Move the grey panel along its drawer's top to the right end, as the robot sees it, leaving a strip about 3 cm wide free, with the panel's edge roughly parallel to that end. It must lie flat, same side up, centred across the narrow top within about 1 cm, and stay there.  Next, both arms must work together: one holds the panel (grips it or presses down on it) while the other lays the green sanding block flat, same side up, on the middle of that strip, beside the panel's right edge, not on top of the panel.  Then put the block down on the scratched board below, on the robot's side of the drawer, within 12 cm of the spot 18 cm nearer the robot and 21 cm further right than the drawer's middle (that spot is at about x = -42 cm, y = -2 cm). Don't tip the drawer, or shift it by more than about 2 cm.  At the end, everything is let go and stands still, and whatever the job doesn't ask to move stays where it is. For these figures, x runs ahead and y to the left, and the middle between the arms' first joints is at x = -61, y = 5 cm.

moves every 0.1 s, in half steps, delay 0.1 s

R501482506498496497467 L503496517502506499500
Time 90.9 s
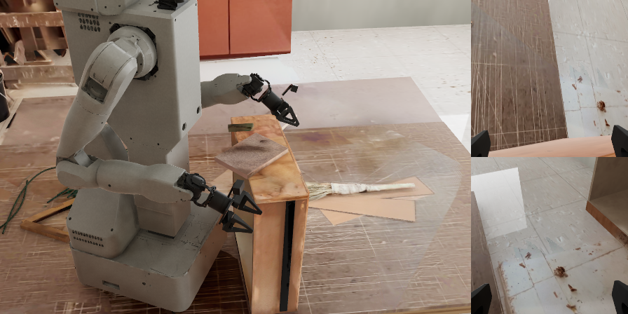C534 R516759547588536470468500405089e368750605 L557745668575562477500465406089e425755720

R499470506492494495467 L507494534505512497500
R501440521489486490480 L513490563512518497500e531464634
R504424533485480488500 L511490575515524498500e540440675
R511418568486468485500 L517484593516536495500e544408713
R519420592488460484500 L522478620521542492500e543368741
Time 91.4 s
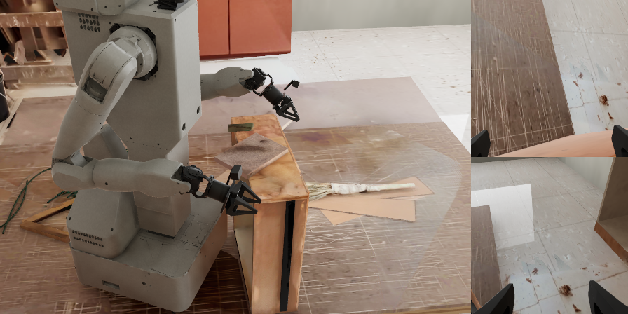C534 R518745553594525478479496402055e366750600 L559743676573561471490468406089e428750736

R522430609487452487500 L525476640525548491500e544328762
R524436612487450487500 L526476653528554492500e543286772
R523442610484446489500 L530470667530562491500e542258767
R521444607481444488500 L533464679531568490500e541242750
R512454591476444491500 L536458689534574491500e537244724
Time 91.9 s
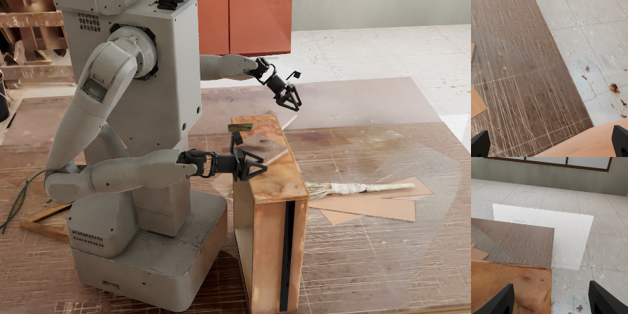C534 R523728584597513522524488404055e366749582 L562741693571561464473476407089e431734763

R504462580472446493500 L536456696539578490500e536258692
R499472567470446493500 L534454688537580491500e535284657
R496476561467446492500 L530456679536578494500e537314625
R497482549468454494500 L524462657533568496500e533356592
R503492524476472496500 L514474618526552500500e526408557
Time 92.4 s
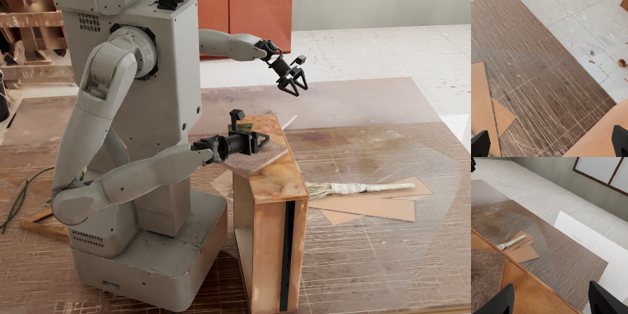C534 R522719606575517564565466432055e380747555 L567736717564561453446491416089e433711785

R504492521479474496500 L508484594520540502500e520446532
R500500519483478499500 L505496558513522502500e510488508
R500496526480474498500 L506504525506504501500
R501496516482478497500 L497504495
R504494514478476495500 L497504495e495542477
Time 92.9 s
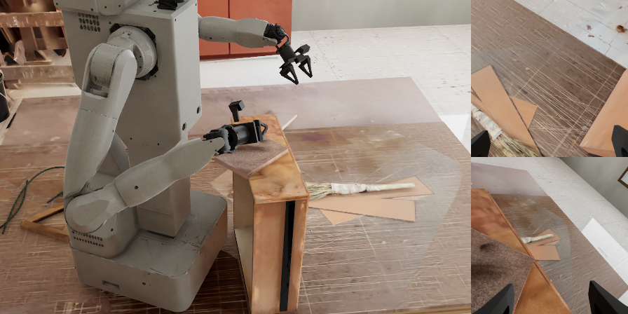C534 R520717615557527577579456457055e393744542 L570732732554566448430501429089e436702790

R502498515481478495500 Le495550473
R500498523480474498500 L504498500
R503496520482480497500 L502496499
R505494523480476494500
R501496521482478494500 Le499526484
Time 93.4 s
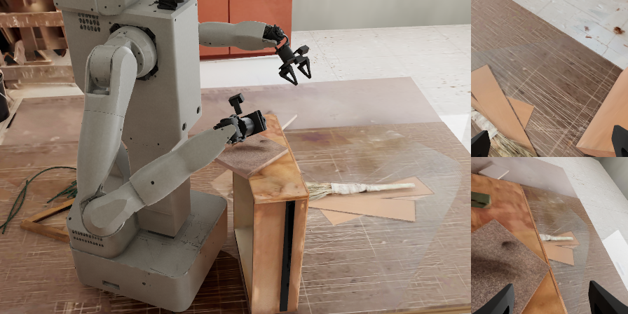C534 R518716623539538584585449483055e408741534 L569733732553566447430500429089e435709787

R502498529481474495500 Le497530480
R502496527483478496500 L506494499
R505494535481474493500
R503494531484476493500 L497506499
R500496542482474494500 L497504499e498516489
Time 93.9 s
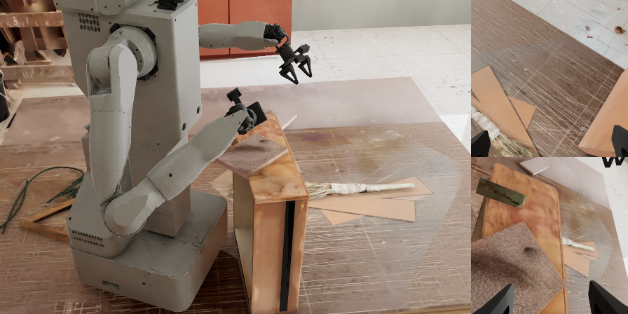C534 R515717632520551584584447513055e424739532 L570732732553566447429501429089e436712785

R502498534482478494500 Le499518487
R502496546481474493500
R500498538484478493500
R496504559479468492500
R491510576470458490500
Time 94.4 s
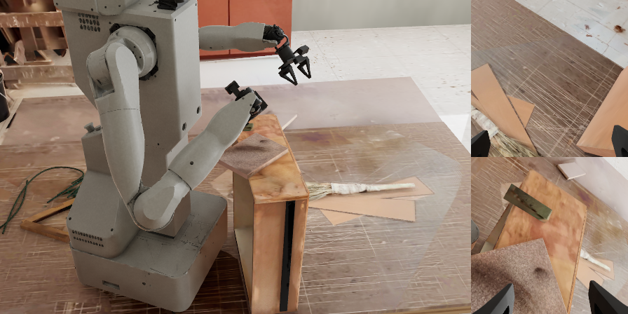C534 R511718643502563578575448540055e443736536 L569733732553567448430500429089e435714783

R493514591463452485500e652452545
R491508604462448481500e666432553
R492520606455444476500e677414563 Le500512493
R492530613447440474500e690398583 Le499512491
R497538624440438467500e698380608 L503498498
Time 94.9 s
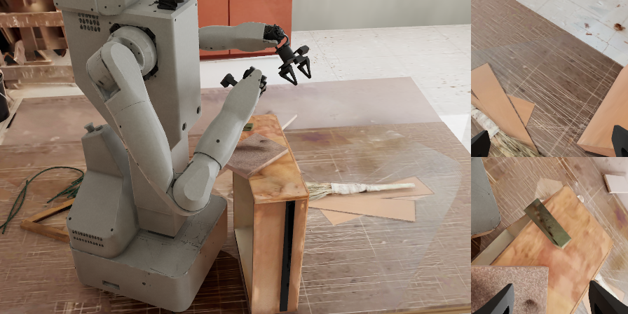C534 R507722660485579560554456572055e467729545 L569733732553567448429501429089e436714783

R497540636435434460500e703362636
R500544641431432453500e702344657
R506548644427432446500e694328681
R509548637430436444500e675320686
R513546633432438443500e657314690
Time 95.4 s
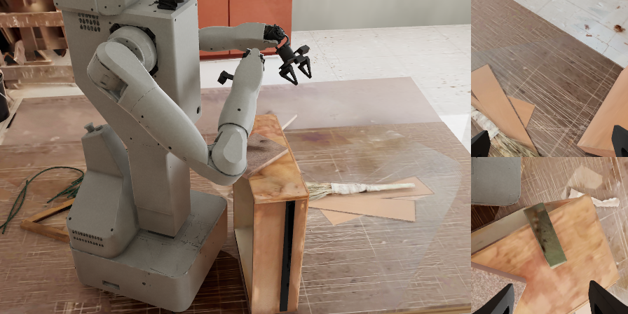C534 R506728677485593532524472593055e492713561 L569733731553567448429500429089e436715782

R515540613441448447500e632322673
R518534594450456453500e609330654
R519526568461466463500e578364619
R517516546473478472500e552400585
R515506528484488482500e529440550
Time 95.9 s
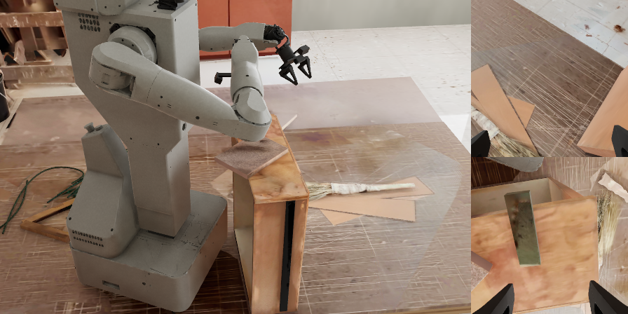C534 R506734692501600505497495600055e509693580 L569733731553567448429500429089e436715782

R512496512496496490500
R511496503
R512500497
R509500499
R507500500
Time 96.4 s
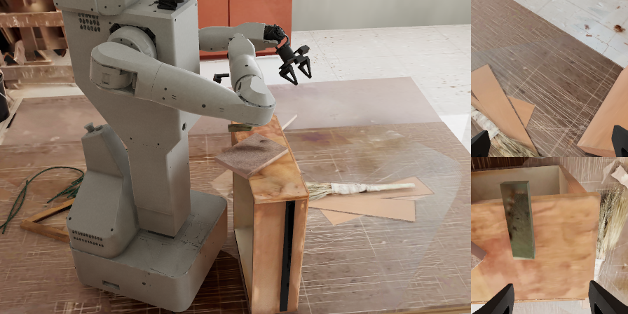C534 R506734694506600499491501600055e512686587 L569733731553567448429500429089e436715782

R507500500
R506500501
R507500503
R506500501
R503500501
hold
hold
R503500501
R503500501
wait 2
R500512493
R501524486
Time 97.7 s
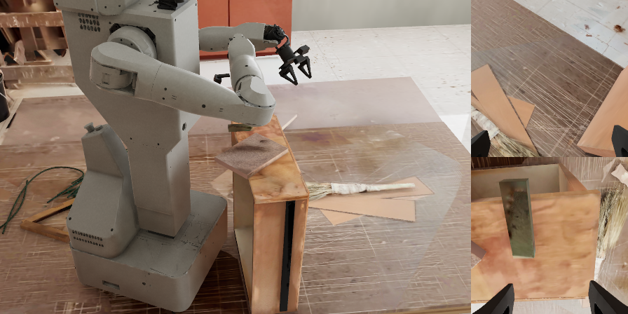C534 R507735694507600500492501600055e512686586 L569733731553567448429500429089e436715782

R499542472499498503500e500492469
R495556461498496501500e498496462
R499558456497496499500
R500548465500496500500
R496534479
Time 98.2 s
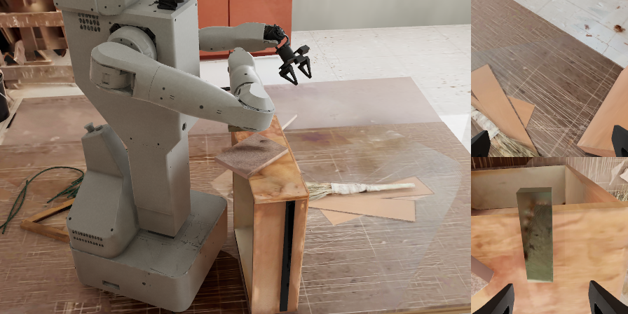C534 R507746687507600500490501600055e511688580 L569733731553567448429500429089e436715782

R494530487
R497530495e485536495
R497526495e483542496
R490524499
R496522498
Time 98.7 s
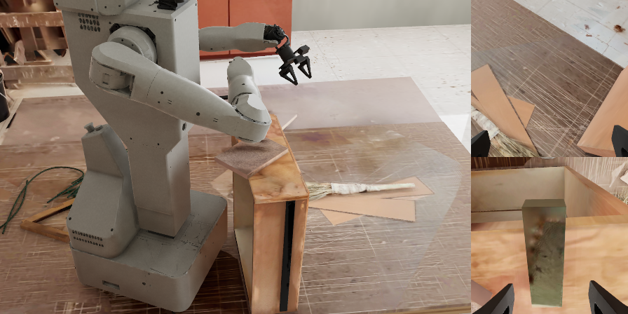C534 R506753685506600502489499599055e508694576 L569733731553567448429500429089e436715782

R503516498
R502512499e488526500
R499512498e486532499
R493520497
R498518497
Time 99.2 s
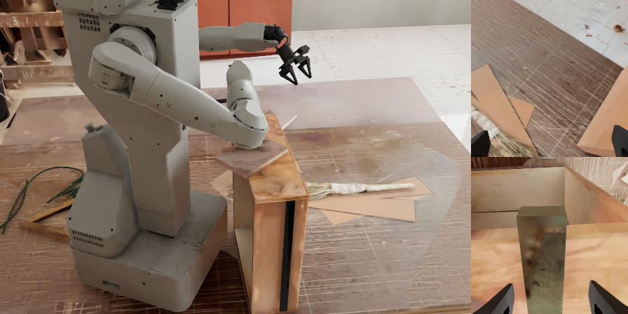C534 R506756686507600502489499599055e506699576 L569733731553567448429500429089e436715782

R503512498
R502506499e492516502
Re494514501
R494504499
hold
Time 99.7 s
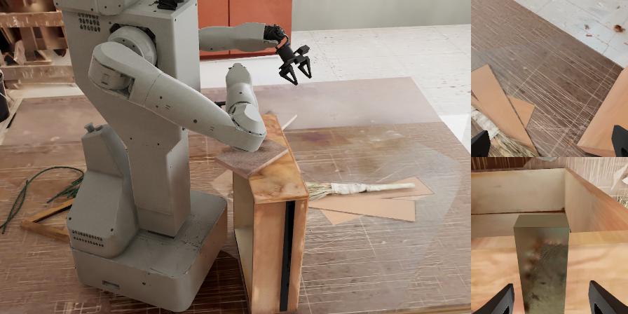C534 R506759686506600502489499599055e504702576 L569733731553567448429500429089e436715782

hold
hold
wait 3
R500500493498500501460
R502500487500500500460
R504500491500500500474
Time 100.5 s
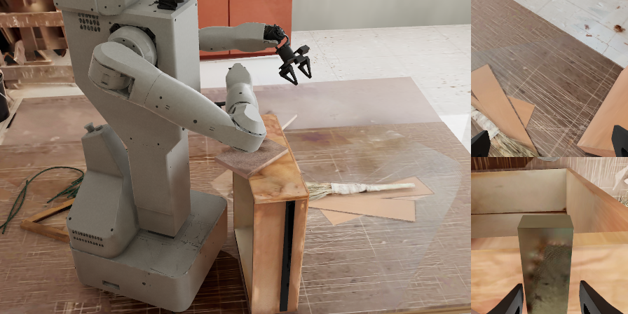C534 R506759685506600501489500599035e504702576 L569733731553567448429500429089e436715782

R501502494500500500487
R498500501500500500487
R498500501500500500487
R498484501
R498466501
R500436500
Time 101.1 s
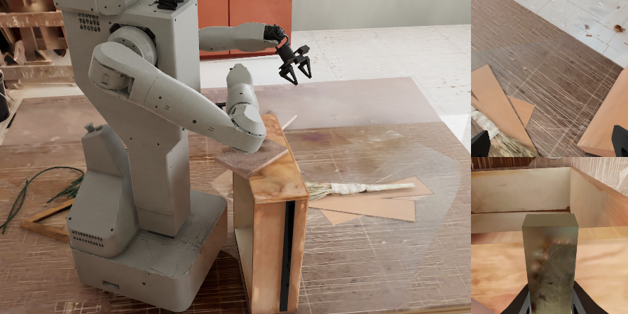C534 R507757683507600500489501599029e504701574 L569733731553567448429500429089e436715782

R501416497
R515424463
R527438429
R541470390499500498490e494430391 L484500486
R549492374e483430377 L471500471503500501500
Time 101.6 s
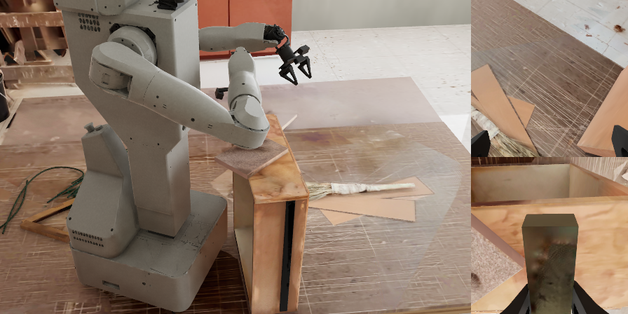C534 R510739675507600502488499599029e506693566 L569733731553567448429500429089e435715782

R554496366498500497490e466442373 L449500447504502502500
R552496363e450462373 L435504437503502505500
R549498362502498499490e439472373 L420504420503504505500
R550498356e429478377 L415504416505504504500
R552496351e419482380 L411504412506504506500
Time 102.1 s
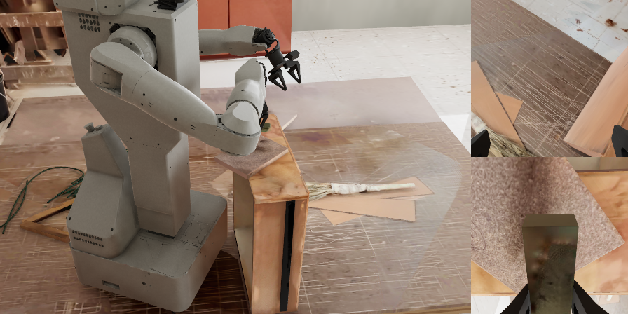C534 R521739647508600501486501599029e498682540 L555733716551570449428501430089e428717780

R553498345e413486385 L411502412504502507500
R556496343501500497490e408490392 L411500412503502505500
R558496342e406490400 L408502411504504507500
R550498356e414492417 L405506410507508507500
R544500370e424494434 L404504409509510506500
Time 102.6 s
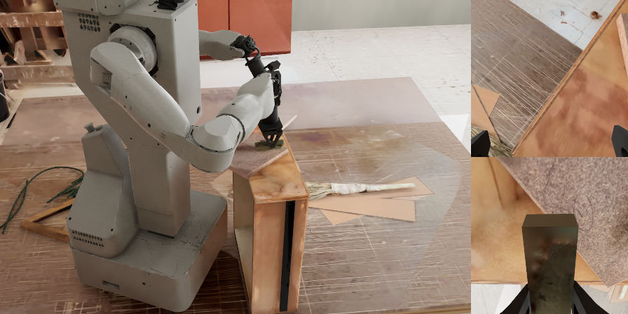C534 R531738618509600501483500599029e482679519 L533734695548574452429500430089e420711781

R531502406500502500490 L408500408506506506500e551446544
R517504440 L408498408507506507500
R506504480 L408498408507508507500
L411492405505508504500
R500500504 L425488412503508501500e604536493
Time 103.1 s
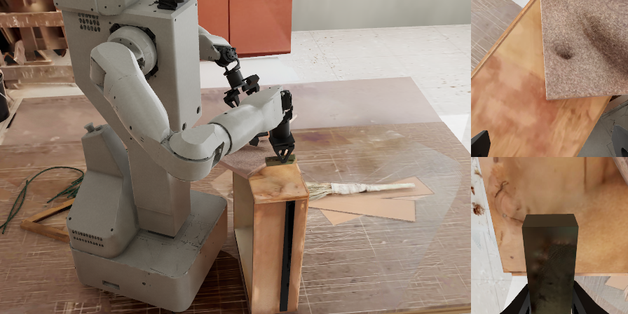C534 R538738599509600501485501599029e471678510 L511736674540580456427499432089e432702790

R499500506 L434488419503506501500e599558474
R499500506 L440490429e599556470
R500500504 L443490434504504500500e595562463
R500500504 L457490449e577548469
R499500506 L471490464e559536478
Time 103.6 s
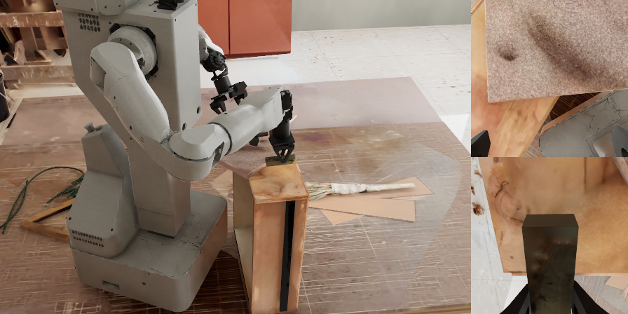C534 R538738599509600501485501599029e471678510 L499736662538582456426499433089e446709787

R499502506 L484490477e542522484
R499502506 L496490486e525512491
L507492496
L503498501
L502498499
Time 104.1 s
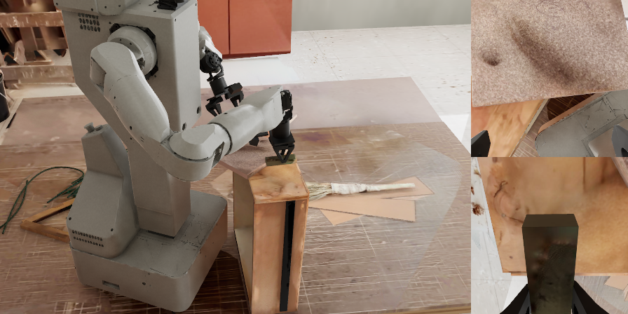C534 R538738599509600501485501599029e471678510 L497735658538582457425500434089e452713784

hold
hold
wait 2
L501510502501498502500
L501522502502496503500
L503540501504496507500e507506496
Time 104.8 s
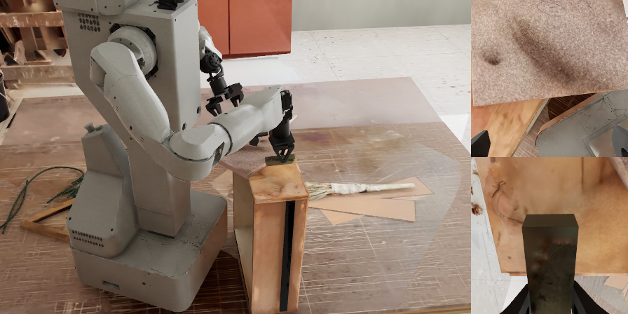C534 R538738599509600501485500599029e471678510 L496736658538582458425500434089e452714784

L506552501507494507500e482526483
L511560503509492506500
L509566499507490507500
L503564501508492509500
L507554503509494506500
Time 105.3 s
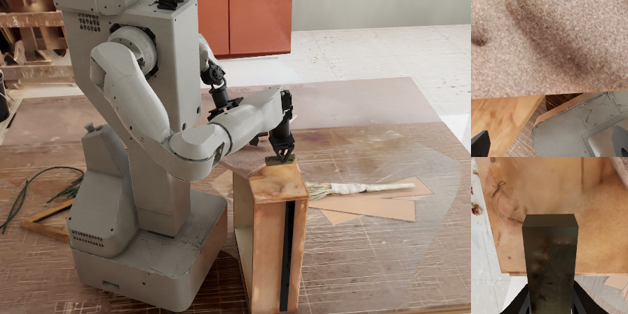C534 R538738599509600501485500599029e471678510 L497750658534587464429498430089e448719780

L511542498507496503500
L512536493
L517524490
L518512487
L519504488
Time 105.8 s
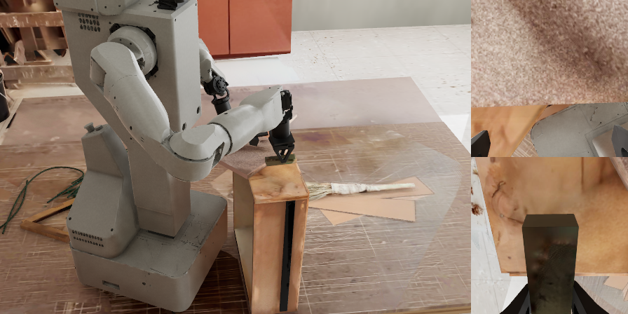C534 R538738599509600501485500599029e471678510 L500759657533589468430500428089e449723777

L519502488503502501500
L518502491504506502500
L525498494506508501500
L531496497506508499500
L533498496506510499500
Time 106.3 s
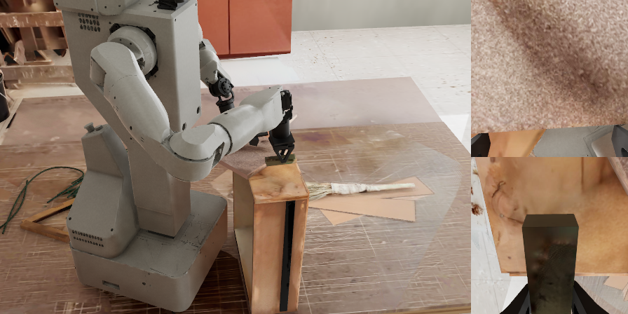C534 R538738599509600501485500599029e471678510 L503759654529589466427498431089e458723776

L534498493504512500500
L540496492503512498500e593464506
L545496493503512498500e596458504
L546498491504514500500e597454501
L552496485504518500500e602452494
